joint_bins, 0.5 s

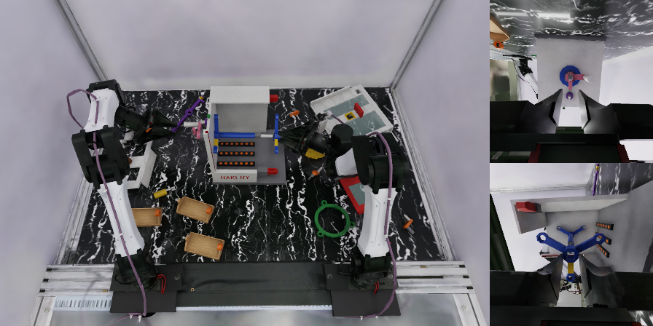R joints 5 125 51 72 -53 90, 422 -103 125, 52 85 -2, -4 0 -100, 31. L joints 12 136 124 -93 47 -71, 428 260 155, -2 -75 -66, 100 1 -3, 32. Camera -183 11 959, 52 1 -86, 0 -100 -1

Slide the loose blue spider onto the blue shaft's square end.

140 130 130 131 142 128 0 128 128 128 128 128 128 94
